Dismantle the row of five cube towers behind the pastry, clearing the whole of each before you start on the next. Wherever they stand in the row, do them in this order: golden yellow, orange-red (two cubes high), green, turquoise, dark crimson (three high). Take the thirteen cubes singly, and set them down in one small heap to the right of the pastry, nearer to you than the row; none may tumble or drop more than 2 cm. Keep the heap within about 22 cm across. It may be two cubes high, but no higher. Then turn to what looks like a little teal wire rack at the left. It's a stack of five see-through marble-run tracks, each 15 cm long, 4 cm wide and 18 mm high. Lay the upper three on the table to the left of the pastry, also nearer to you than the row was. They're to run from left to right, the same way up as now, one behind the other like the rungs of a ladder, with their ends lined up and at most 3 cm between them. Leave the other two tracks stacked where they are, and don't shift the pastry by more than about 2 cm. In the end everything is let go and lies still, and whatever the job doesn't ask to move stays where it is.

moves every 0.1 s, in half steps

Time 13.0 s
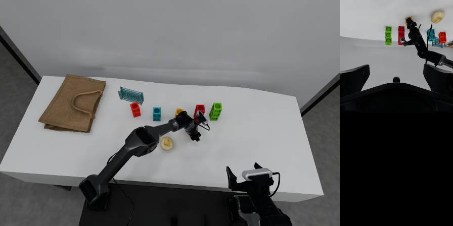C560 R565691306487550586401498486100 L535769376530594516452501588053

L487400513499470497505
L479408522499456497509
L470424531500452500507
L461446537500450500508
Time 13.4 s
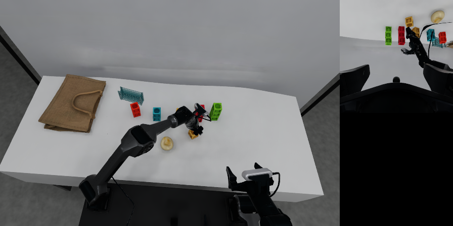C560 R565691306487550586401498486100 L534756379528593522435502576064

L457456544500448500506
L455460550501446498500
L452464555503446499500
L451468561503446499500
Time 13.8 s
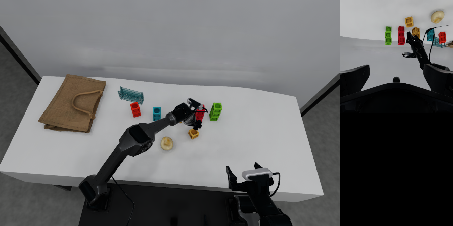C560 R565691306487550586401498486100 L528752385521593529416502554069

L448470564504446498500
L447478566503452499500
L446488560502460501500
L451494554501468503500
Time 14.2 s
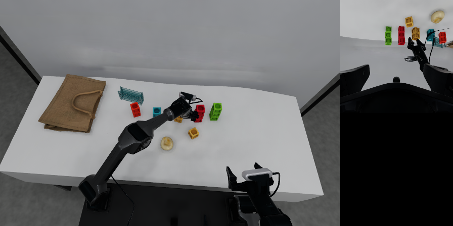C560 R565691306487550586401498486100 L522749394515593535406503533069

L464496536501478503500
L469498530502486504500
L471500529502492504500
L474502526
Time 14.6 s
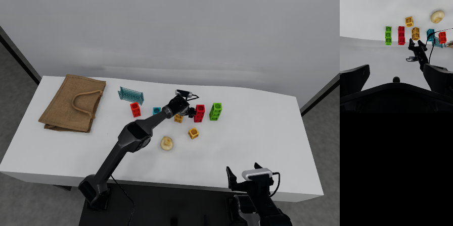C560 R565691306487550586401498486100 L519750398513593535404503526069

L476502525
L475500524
L477500523
L480498523
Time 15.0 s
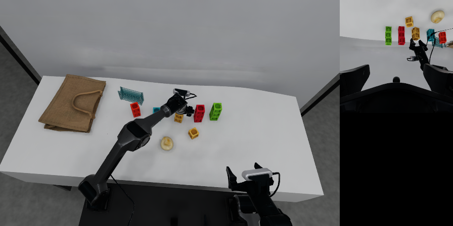C560 R565691306487550586401498486100 L516751401512593536403503525069

L483498522
L486496517
L489496510
L491494506
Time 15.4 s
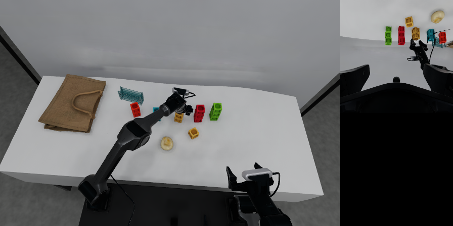C560 R565691306487550586401498486100 L515751403511593536403502525069

L491494506
L491494506
L491494506
L492494505
L495496504
L496496502
L499496502
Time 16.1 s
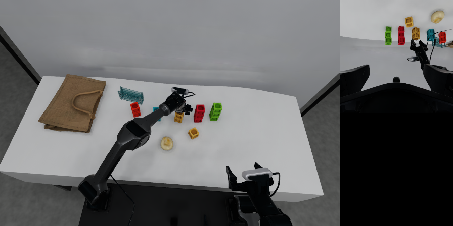C560 R565691306487550586401498486100 L514751403511593536403502525069

hold
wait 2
L500516500
L500528500499500502500
L497538501496500502500
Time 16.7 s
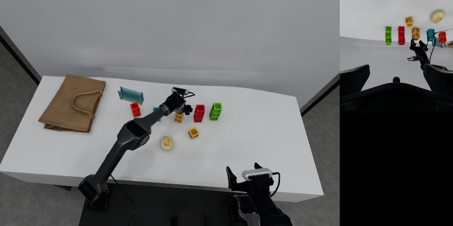C560 R565691306487550586401498486100 L514752403510593535403502525069

L499534502
L501530503
L502524501499500502500
L504524501
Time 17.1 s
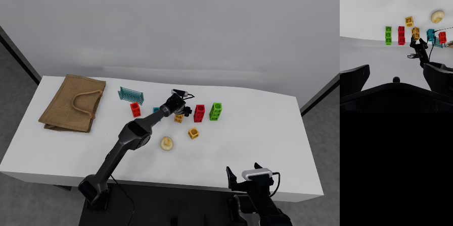C560 R565691306487550586401498486100 L514756403509594534403500524069

L503524502
L502524501499500502500
L503524502
L503518502
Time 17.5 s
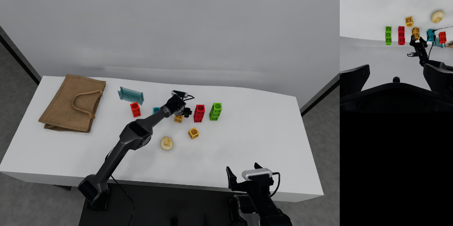C560 R565691306487550586401498486100 L514759403508594533403500524069

L502514501
L502508501
L502506501
L501506503
L501506503
L502506501
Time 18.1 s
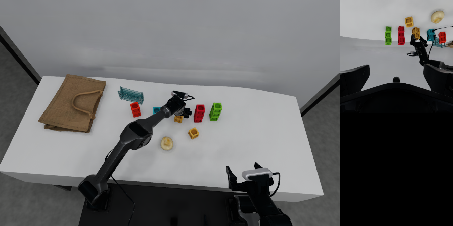C560 R565691306487550586401498486100 L514760403508594533403500525069

L502504501500500500460
L502504501500500500460
L500502500500500500474
L500500500498500499485
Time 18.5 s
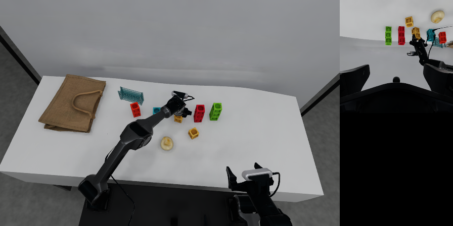C560 R565691306487550586401498486100 L514761403508594533403500525044

L500500500498500499485
L501500498500500500485
hold
L499478497
L498454496
L498436475499510502490
L496420455500520500490
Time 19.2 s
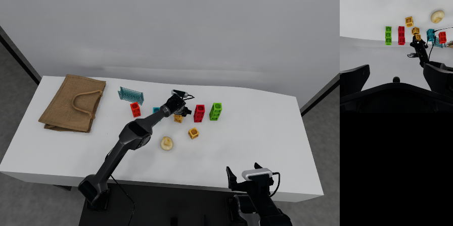C560 R565691306487550586401498486100 L512756402508594533404499527044

L501432436500534500490
L510452426501542498490
L520480425501546498490
L524496427499548497490
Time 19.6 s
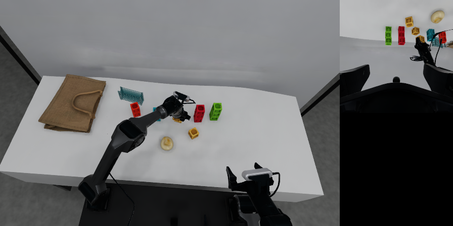C560 R565691306487550586401498486100 L512749391514594530412498547044

L527510434499548497490
L526516438502548497490
L528522442502548497490
L530526443502548497490
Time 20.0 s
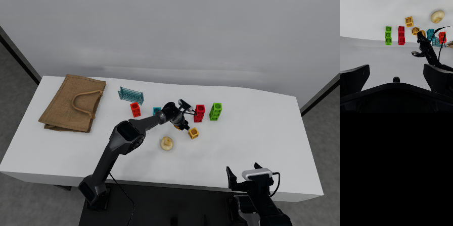C560 R565691306487550586401498486100 L515754381521595524427499569044

L530532443502548497490
L531536441502548497490
L528540449502540497490
L522542459501530498490
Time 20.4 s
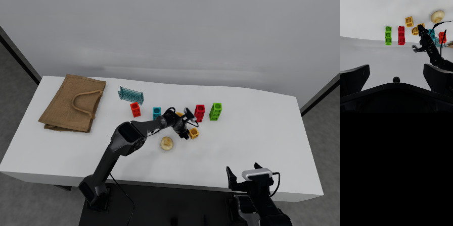C560 R565691306487550586401498486100 L519760373528594519447499585044

L516544468501522498490
L511532476498512499490
L508526484498506499490
L507524490
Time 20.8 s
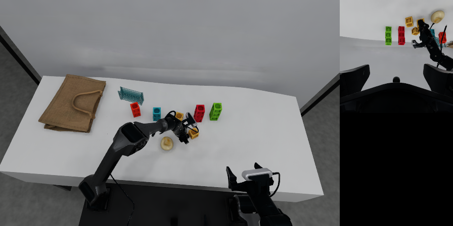C560 R565691306487550586401498486100 L520766371529594516453499588044

L505524492
L504524491
L504522491
L504520491
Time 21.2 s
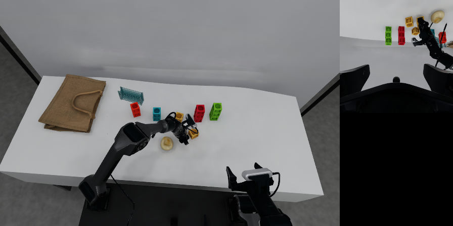C560 R565691306487550586401498486100 L520769371529594517452499588044

L504520491
L504516491
L504512491
L504506491
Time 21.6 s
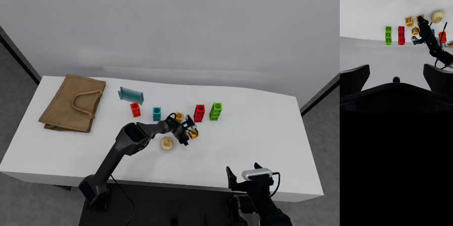C560 R565691306487550586401498486100 L520771370529594516452499588044

L504504491
L504502491
L504502491
L503502492
L502502497500500500514
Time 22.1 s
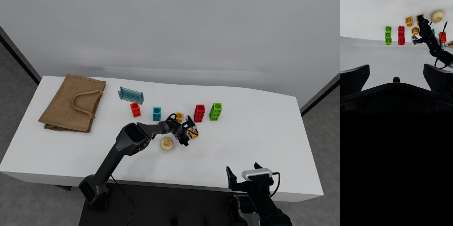C560 R565691306487550586401498486100 L521772370530594516453500588045

L499502497500500500509
hold
hold
hold
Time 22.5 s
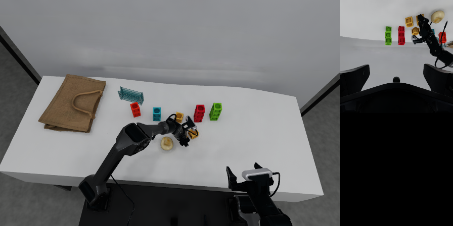C560 R565691306487550586401498486100 L520772369530594516453500588053

hold
L502476501
L500452500
L497424508500488500504
L495406516499476502500
L490416529499464502509
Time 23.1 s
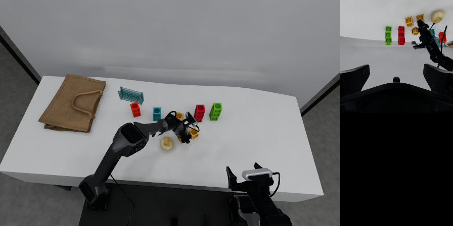C560 R565691306487550586401498486100 L521762371529594518446501584058

L489430543499456502507
L485452552497454501508
L481466559497452501505
L479480565499452502505
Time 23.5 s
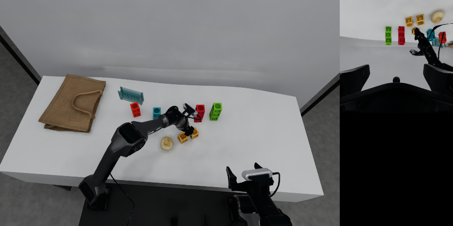C560 R565691306487550586401498486100 L521754378525594524427502568067

L475496567498450503500
L473508566497450505500
L472512568495450504500
L473514571496456502500
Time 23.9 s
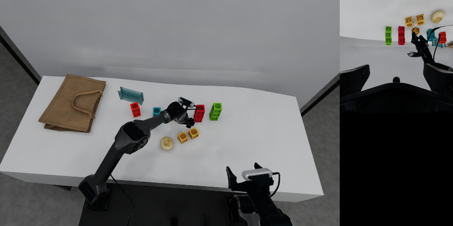C560 R565691306487550586401498486100 L519755388518594528411503546069

L473512566498464503500
L474510557499472504500
L478506538499482504500
L480506530499490504500
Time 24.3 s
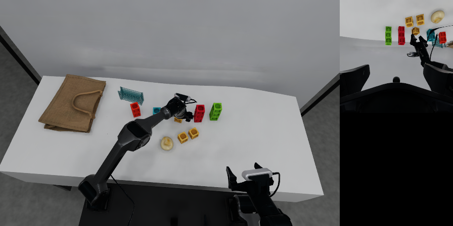C560 R565691306487550586401498486100 L516758396513595529406503533069

L484508528501496503500
L485508526
L486508525
L485506523
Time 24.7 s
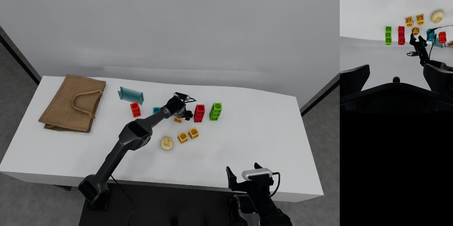C560 R565691306487550586401498486100 L516760399513595530406503533069

L486506522
L487506520
L489504517
L490500512
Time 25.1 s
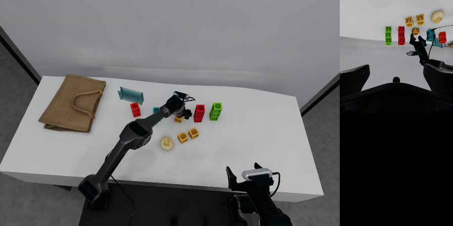C560 R565691306487550586401498486100 L515761402513594530406502533069

L491498506
L491496503
L491496503
L491496503
L492496505
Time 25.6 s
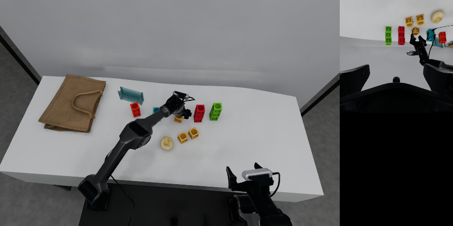C560 R565691306487550586401498486100 L514761402512595530406502533069

L495496504
L499496502
hold
hold
L500518500499500502500
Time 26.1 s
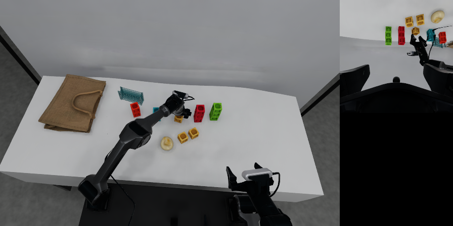C560 R565691306487550586401498486100 L514761403512595530405501532069

L500532500498498503500
L500538500495498504500
L498530499
L498524499
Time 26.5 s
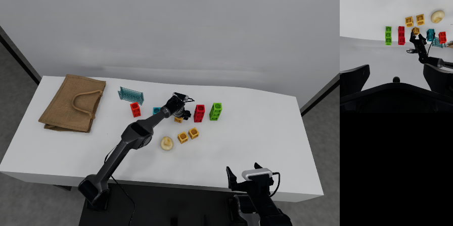C560 R565691306487549586401498486100 L514766403510596528405500532069

L500520500
L502520501499500502500
L503520502
L502520501
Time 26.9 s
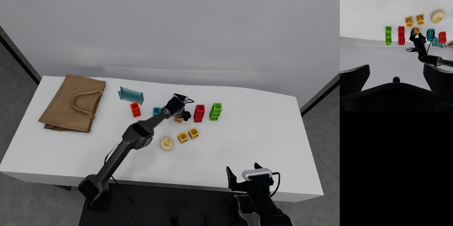C560 R565691306487549586401498486100 L514769403509596527405500532069

L500520500499500502500
L500516500
L500510500
L500504500
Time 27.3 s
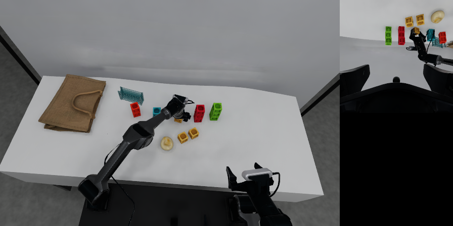C560 R565691306487549586401498486100 L514771402509596527405500532069

hold
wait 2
L500504500
L500502500500500500460
L500500500500500500460
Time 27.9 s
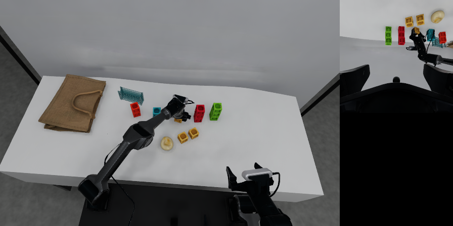C560 R565691306487549586401498486100 L514771403509596527405500532049

L500500500500500500473
L500500500500500500485
L500500500500500500485
L500500500500500500485
L499476497
L501450496
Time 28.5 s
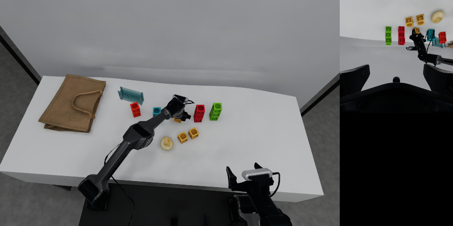C560 R565691306487549586401498486100 L514771402508596526405499532044

L508428477500506500490
L520412458500514500490
L532420440500522500490
L539436430500528500490
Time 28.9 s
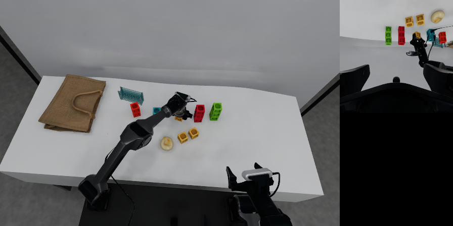C560 R565691306487549586401498486100 L516758397509596526408499538044

L540450424500532500490
L541456426501532498490
L544456429502534497490
L546456430503536495490
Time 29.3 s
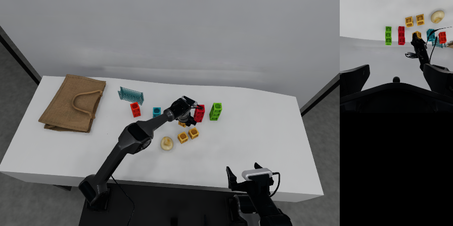C560 R565691306487549586401498486100 L521752385512597522416498554044

L545460427503538495490
L547464425503538495490
L548476424502538497490
L548484424502538497490
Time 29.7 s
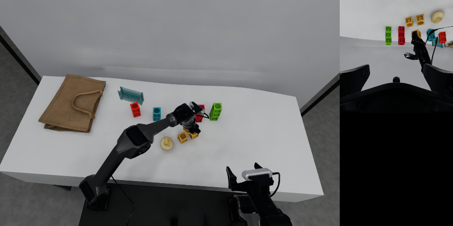C560 R565691306487549586401498486100 L527748373517597519429499570044

L544506426502536497490
L540524431502534494490
L536546445502532494490
L530558458502528494490
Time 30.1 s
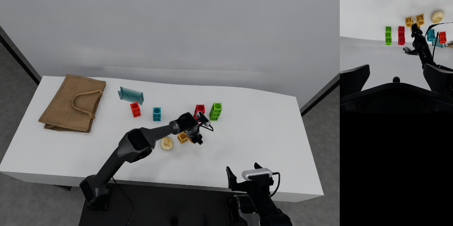C560 R565691306487549586401498486100 L532753362521597515443499582044

L525564473502524497490
L516566482501518498490
L510560488501514498490
L508538491502510497490
